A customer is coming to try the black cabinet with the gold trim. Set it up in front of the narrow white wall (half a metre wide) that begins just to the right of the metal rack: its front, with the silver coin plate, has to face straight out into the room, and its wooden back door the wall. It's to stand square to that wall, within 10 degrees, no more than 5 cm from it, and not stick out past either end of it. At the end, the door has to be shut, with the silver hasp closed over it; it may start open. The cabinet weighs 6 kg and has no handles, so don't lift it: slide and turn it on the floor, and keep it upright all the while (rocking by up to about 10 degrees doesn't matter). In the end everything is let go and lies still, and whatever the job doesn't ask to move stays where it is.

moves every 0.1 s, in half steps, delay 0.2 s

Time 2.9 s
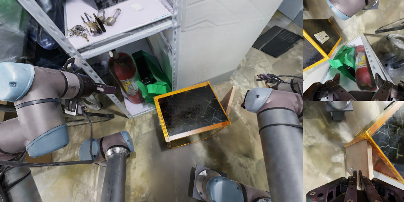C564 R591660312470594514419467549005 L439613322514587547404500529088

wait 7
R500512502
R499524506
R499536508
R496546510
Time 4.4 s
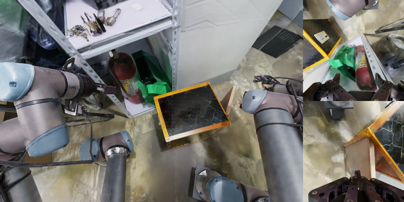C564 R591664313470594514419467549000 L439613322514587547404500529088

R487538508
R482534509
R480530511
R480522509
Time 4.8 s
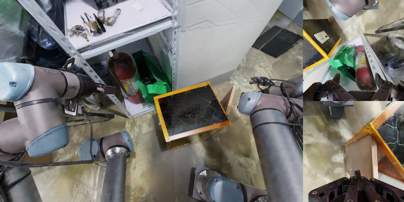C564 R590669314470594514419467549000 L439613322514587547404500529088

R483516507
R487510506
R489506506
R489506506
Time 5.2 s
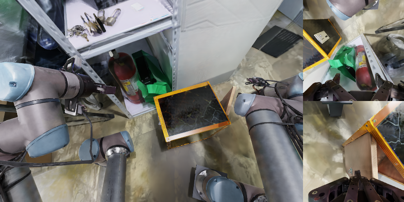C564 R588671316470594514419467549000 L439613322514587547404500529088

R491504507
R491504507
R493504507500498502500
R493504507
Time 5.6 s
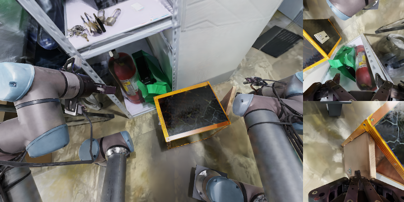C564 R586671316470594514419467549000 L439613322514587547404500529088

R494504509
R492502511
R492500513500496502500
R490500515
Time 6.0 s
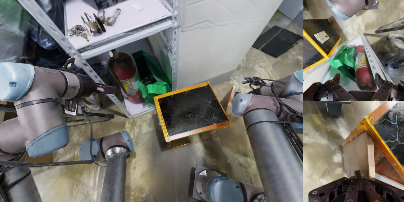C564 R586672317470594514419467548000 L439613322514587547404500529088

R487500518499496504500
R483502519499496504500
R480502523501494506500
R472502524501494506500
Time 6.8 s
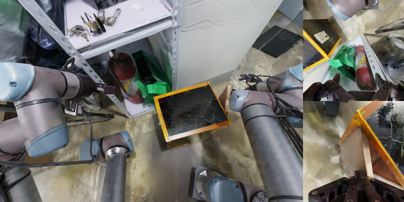C564 R581672321466593513418464545000 L439613322514587547404500529088

R456502519499492508500
R453502515499492508500
R452502510499492506500
R450502508499490506500
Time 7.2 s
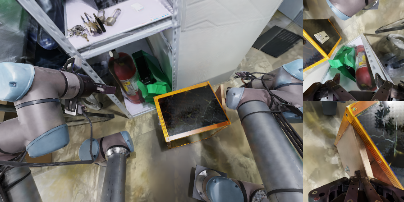C564 R577672324463592511418462542000 L439613322514587547404500529088

R451500504499490506500
R459502501499492506500
R466502499499494504500
R474504498
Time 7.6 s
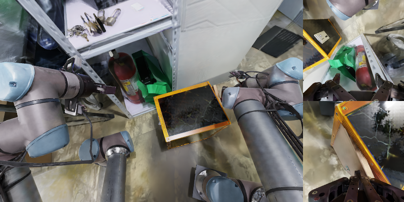C564 R571671326461591510417460539000 L439613322514587547404500529088

R480504497
R484502497500498502500
R487502496
R487502496
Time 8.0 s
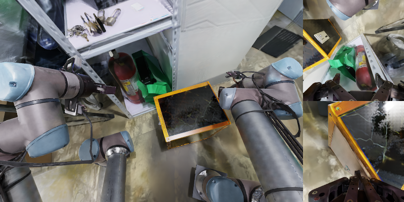C564 R567672326460591509417459538000 L439613322514587547404500529088

R488500496500498502500
R488500496
R490500496
R490502496
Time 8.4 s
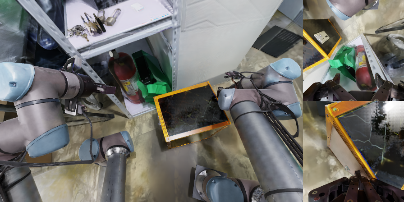C564 R566672325459591509417459537000 L439613322514587547404500529088

R492502497
R502494498
R512488502
R522480504
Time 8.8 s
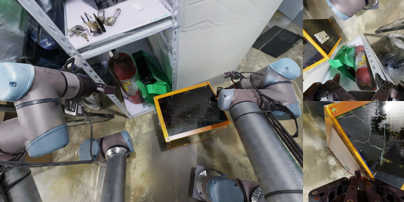C564 R565671325459591509417459537000 L439613322514587547404500529088

R527478506
R523472506
R517466505
R512460504
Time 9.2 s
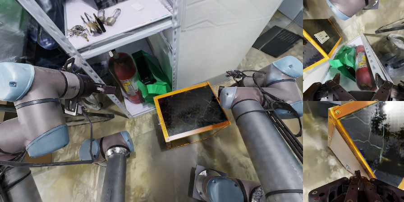C564 R567669325459591508417459537000 L439613322514587547404500529088

R508456501
R506452501
R506450501
R506458501
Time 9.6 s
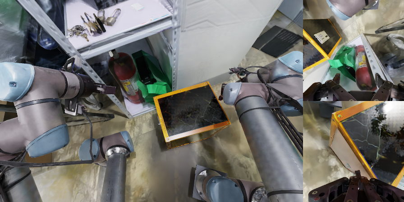C564 R569665326459591508417459537000 L439613322514587547404500529088

R504470501
R502482500
R502490500
R500496500
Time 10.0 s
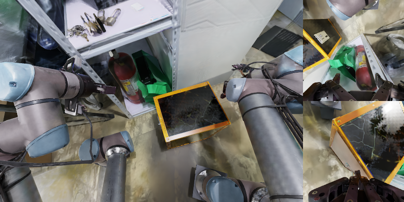C564 R570660326459591508417459537000 L439613322514587547404500529088

hold
hold
hold
hold
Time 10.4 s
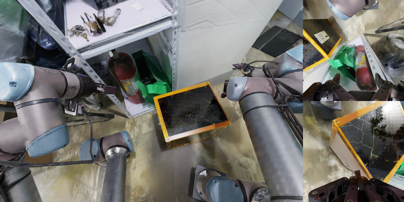C564 R570659326458591508417458537000 L439613322514587547404500529088

R500502502498502502500
R498506512493508505500
R498514524485518508500
R495522542474530512500
R495532558465542515500
R492544572454554519500
R492556584446562522500
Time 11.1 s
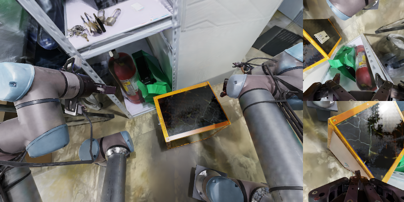C564 R569660329456590506421458544000 L439613322514587547404500529088

R491568594438570522500
R492578602431576523500
R493590604425580522500
R493598604422580522500
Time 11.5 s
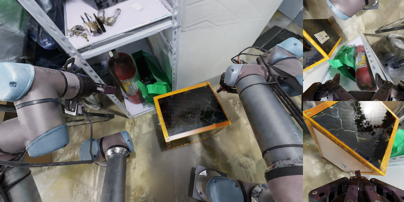C564 R568666338449586499438464570000 L439613322514587547404500529088

R496606603420578519500
R496608597420576517500
R498608589422570516500
R498604577429564513500
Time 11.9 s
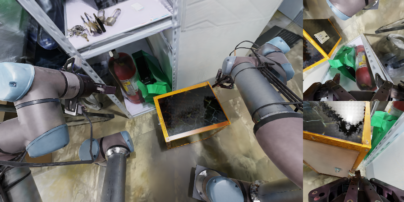C564 R568677351440579492469486594000 L439613322514587547404500529088

R500596565438554510500
R500582553448544508500
R500562536463532506500
R500542524475520504500
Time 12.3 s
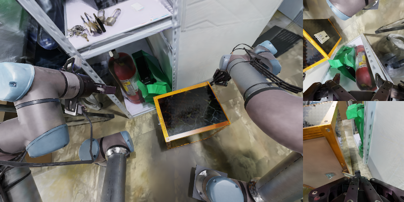C564 R567689361432572486495514599000 L439613322514587547404500529088

R500524512486512502500
R499514506492506501500
R500508502
R500504502
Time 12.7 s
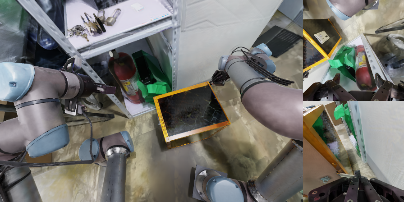C564 R567695364429569485505526596000 L439613322514587547404500529088

hold
hold
hold
hold
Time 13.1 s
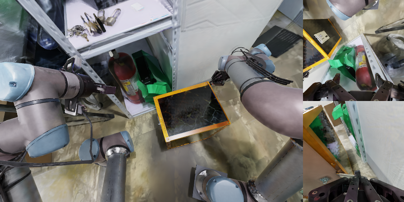C564 R567696364429569485506528596000 L439613322514587547404500529088

hold
R491508494
R483514491
R474522488
R468526485
R464526484
R466524486
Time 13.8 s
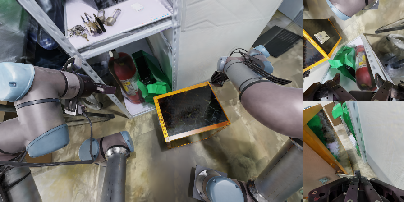C564 R566697364429569484506528596000 L439613322514587547404500529088

R468526487
R467528489
R469530489
R479528491
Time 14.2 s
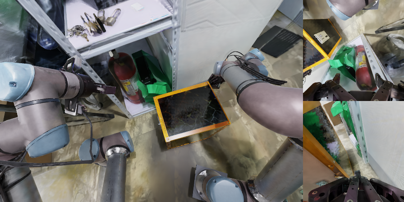C564 R562701362429569484506528596000 L439613322514587547404500529088

R487524490
R497518491
R503512492
R507508495
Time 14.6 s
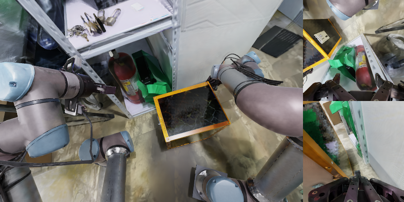C564 R559704361429569485506528596000 L439613322514587547404500529088

R511506496
R516506499501496492500
R520506499503492484500
R528506501504488476500
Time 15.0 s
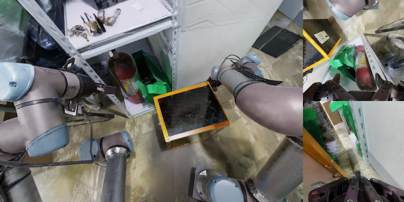C564 R560705360429569484506528596000 L439613322514587547404500529088

R531504499503484468500
R534500491501482468500
R537500482499480467500
R539500474497480467500
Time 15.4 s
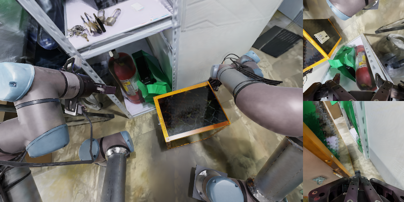C564 R563706360436575482504527596000 L439613322514587547404500529088

R532498477498484475500
R525498472495486481500
R520498467492488487500
R516498462490490488500
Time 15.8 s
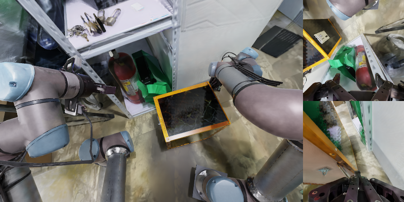C564 R567707358448582477500527596000 L439613322514587547404500529088

R515498458489490490500
R511500455487492494500
R508502451484494499500
R506504448481494503500
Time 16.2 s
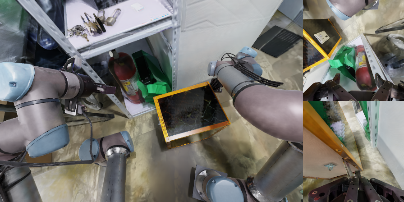C564 R569707353453584471497531595000 L439613322514587547404500529088

R504504448481496505500
R502508450478498509500
R500512451476500512500
R496512453473502516500
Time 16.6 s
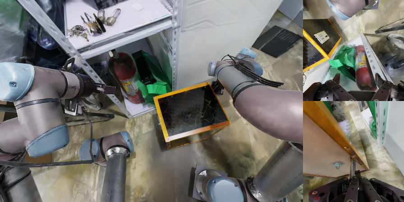C564 R570707347454581464495538592000 L439613322514587547404500529088

R494512461477502515500
R485508467477504517500
R476506472477504517500
R468506474475504518500
